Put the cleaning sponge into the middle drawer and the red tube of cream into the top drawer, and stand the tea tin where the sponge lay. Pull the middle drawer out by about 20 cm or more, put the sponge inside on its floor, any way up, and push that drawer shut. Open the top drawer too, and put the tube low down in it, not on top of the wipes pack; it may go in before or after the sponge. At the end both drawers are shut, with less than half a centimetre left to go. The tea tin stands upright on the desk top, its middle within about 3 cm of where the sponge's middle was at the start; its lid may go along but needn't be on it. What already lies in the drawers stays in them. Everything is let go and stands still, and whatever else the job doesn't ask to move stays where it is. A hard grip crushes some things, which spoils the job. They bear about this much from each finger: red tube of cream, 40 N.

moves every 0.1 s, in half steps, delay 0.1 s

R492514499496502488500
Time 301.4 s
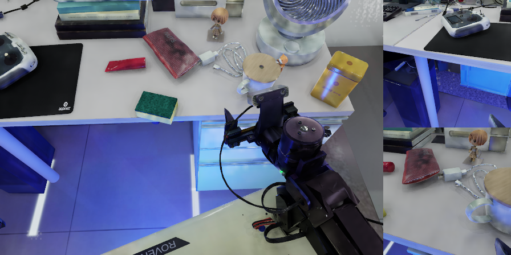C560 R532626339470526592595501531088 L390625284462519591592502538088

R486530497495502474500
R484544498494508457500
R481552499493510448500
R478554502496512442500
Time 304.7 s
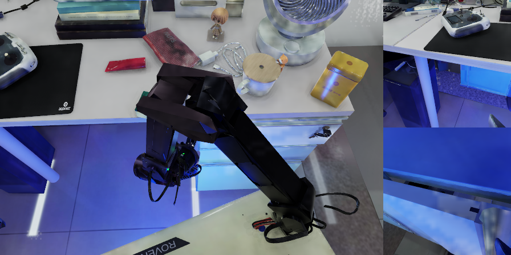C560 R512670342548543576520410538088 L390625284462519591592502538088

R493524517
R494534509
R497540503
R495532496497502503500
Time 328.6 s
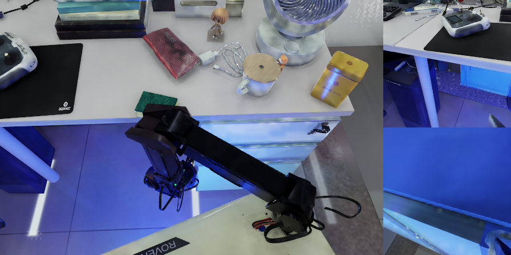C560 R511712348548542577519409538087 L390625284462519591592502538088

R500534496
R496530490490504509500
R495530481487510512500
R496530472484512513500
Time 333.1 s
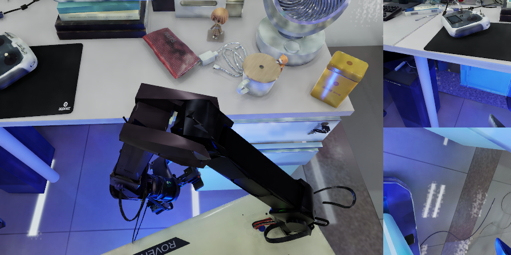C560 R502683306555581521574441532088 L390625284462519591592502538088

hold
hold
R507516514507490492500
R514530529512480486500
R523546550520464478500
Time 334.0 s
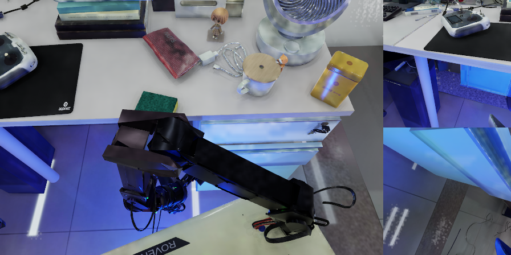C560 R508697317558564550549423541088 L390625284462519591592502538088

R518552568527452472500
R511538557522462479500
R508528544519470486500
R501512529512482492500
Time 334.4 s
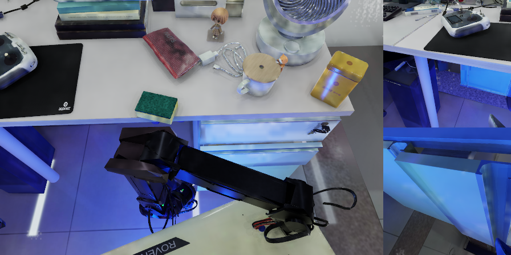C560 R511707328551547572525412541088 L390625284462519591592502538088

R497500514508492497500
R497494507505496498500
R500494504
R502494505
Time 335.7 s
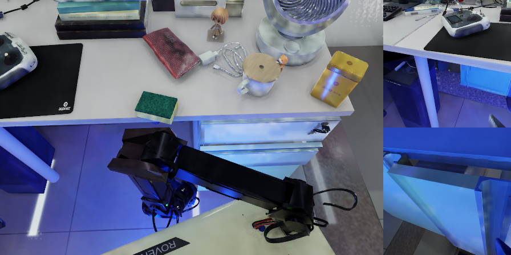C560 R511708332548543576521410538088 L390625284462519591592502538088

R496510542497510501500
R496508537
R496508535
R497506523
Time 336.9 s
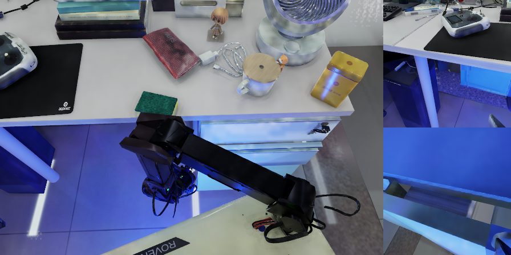C560 R511713343552540575519408536088 L390625284462519591592502538088

R496530494492504510500
R497528492491506511500
R495526491488506513500
R496526490488508513500
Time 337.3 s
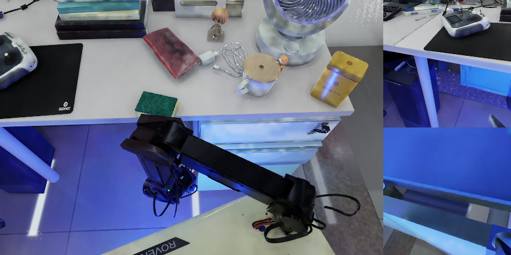C560 R511713344552538577517407534088 L390625284462519591592502538088

R496528490488508513500
R497526490487508512500
R497526490487506512500
R497528490487506512500
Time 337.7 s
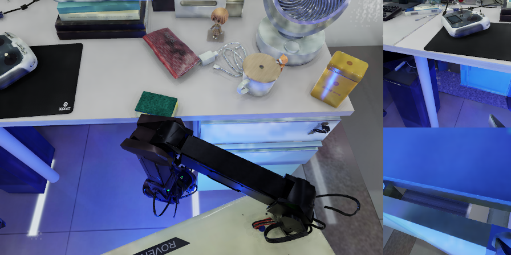C560 R511713344552537577517407534088 L390625284462519591592502538088

R496528490487508512500
R496528490487508512500
R496526490488508513500
R496526490488508513500
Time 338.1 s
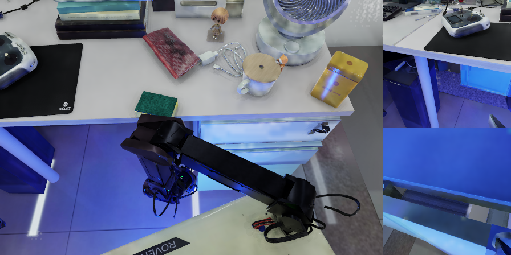C560 R511713344552537577517407534088 L390625284462519591592502538088

R496526490488506513500
R495536485481506516500
R494546483475506520500
R491546479474510522500
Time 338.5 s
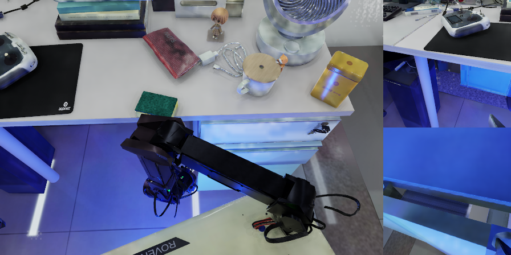C560 R511713344551537577516407534088 L390625284462519591592502538088

R491544475474514522500
R491544468474516522500
R491544464474518522500
R492544456475520520500
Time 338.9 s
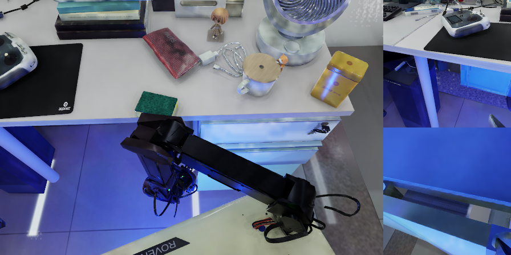C560 R511713344552539576518408534088 L390625284462519591592502538088

R493544448475522520500
R493544437475524520500
R493544428474526522500
R493544422474530522500
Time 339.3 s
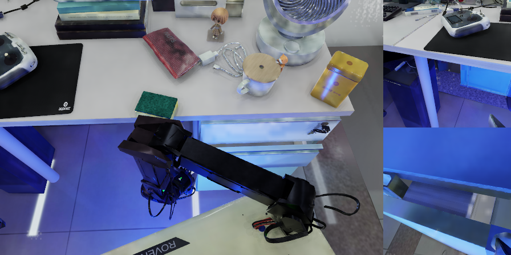C560 R511713340556541572522409534088 L390625284462519591592502538088

R491544416476534522500
R491544410477540525500
R490544403476542527500
R491542401478544528500
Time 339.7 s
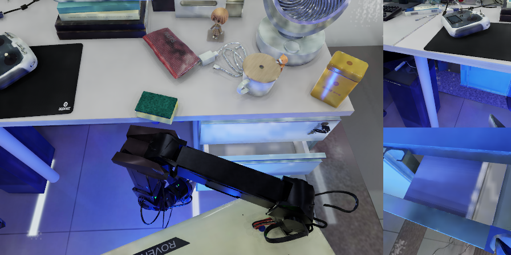C560 R511713330563544564528410534088 L390625284462519591592502538088

R489542400478546528500
R490542403480548527500
R488542402480548527500
R489542400480548527500
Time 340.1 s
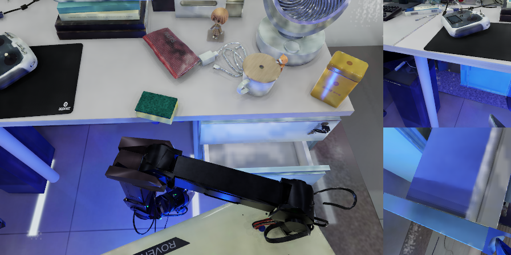C560 R510713321569548555536412532088 L390625284462519591592502538088

R490544399480550527500
R488544398482552527500
R488542396482554527500
R488542398482552527500
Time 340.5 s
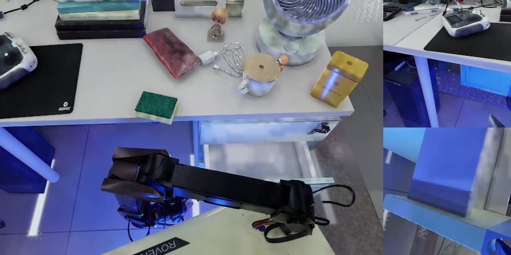C560 R510713311574551545544414526088 L390625284462519591592502538088

R489542400480552527500
R489540409482548523500
R489536416484546519500
R492532425485540515500
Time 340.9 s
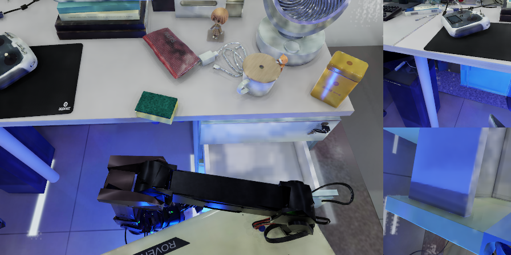C560 R510712302577554534550416520088 L390625284462519591592502538088

R492530434487536512500
R485518446489528511500
R480504459490524509500
R458502466490520509500
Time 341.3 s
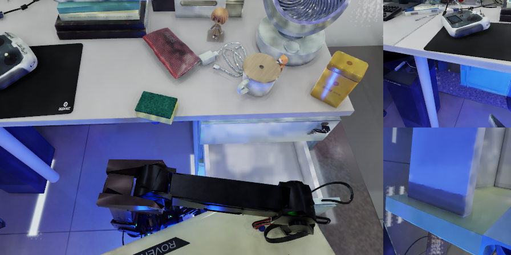C560 R510712297580554526552416516088 L390625284462519591592502538088

R440498473492516510500
R437490481493512508500
R448478494497506501500
R485444509493498506500
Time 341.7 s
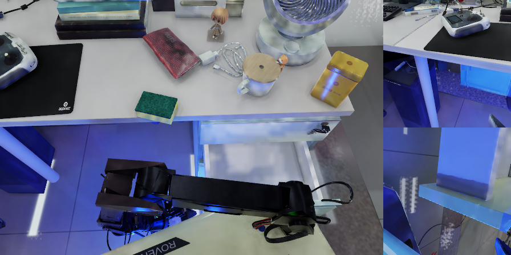C560 R498712294577560519558420515088 L390625284462519591592502538088

R511420522489492515500
R506404537488486530500
R494404545488484540500
R495410543489484539500
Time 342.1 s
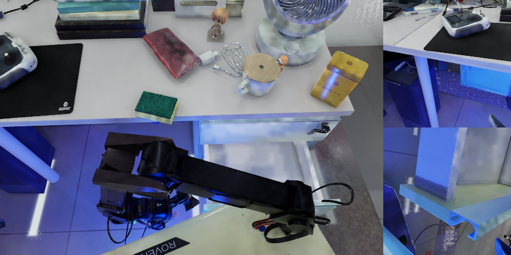C560 R501696299570568520565427523088 L390625284462519591592502538088

R497418540488484534500
R494454521492488520500
R491486507496494509500
R493502497
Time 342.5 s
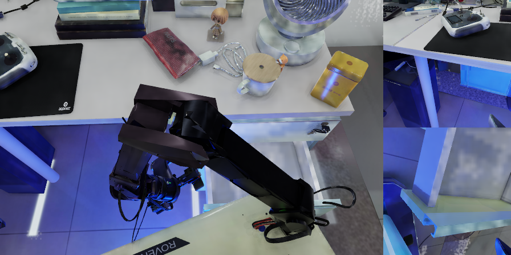C560 R502683306556580522574440532088 L390625284462519591592502538088

R494500498
R494500498
R494500498
R494500498
R497500497
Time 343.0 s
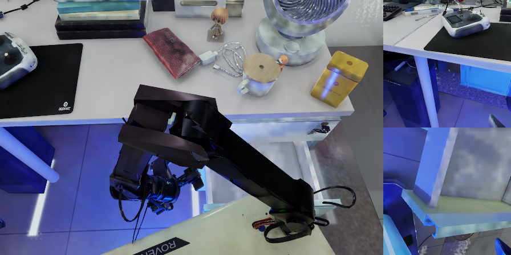C560 R502683306555580522574441532088 L390625284462519591592502538088

R497500497
hold
hold
hold
hold
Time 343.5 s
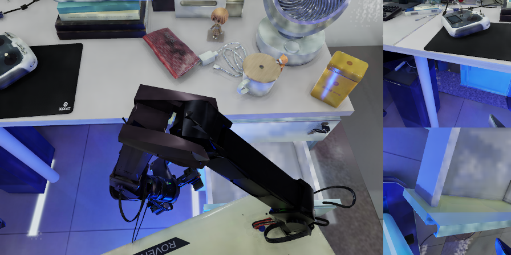C560 R502683305555581521574441532088 L390625284462519591592502538088

R494470509499494502500
R491442516498488504500
R491406527497482503500
R495388535498478499500
R492376540498474499500
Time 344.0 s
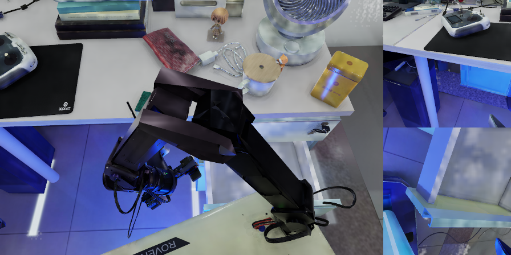C560 R499671308549584523574446539088 L390625284462519591592502538088

R492372540498470499500
R490374550495466502500
R487380559490462504500
R481394579483456510500
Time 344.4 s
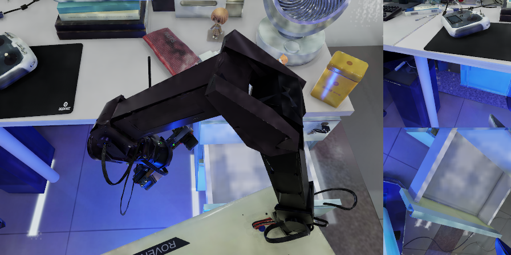C560 R495646317540587529568451554088 L390625284462519591592502538088

R476406590478448512500
R470432596469444518500
R469454597464442520500
R467470592462444519500
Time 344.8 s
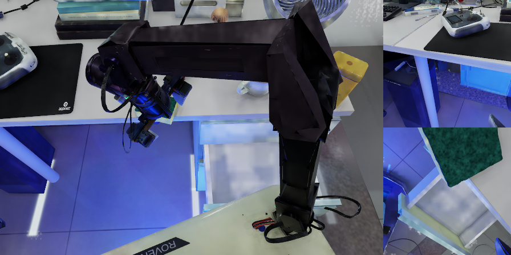C560 R490630336522595524554468578088 L390625284462519591592502538088

R467480586463446517500
R475486566468454515500
R481488551475464514500
R489494521484478507500
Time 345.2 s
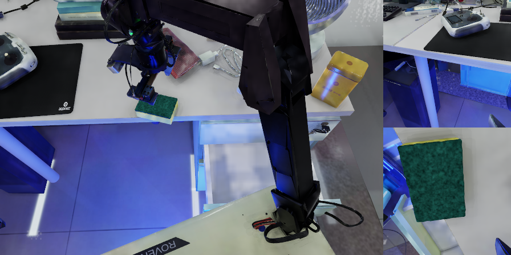C560 R484626354506600508532491594088 L390625284462519591592502538088

R495502502492490503500
R497504497496496500500
R494502500
R496502500
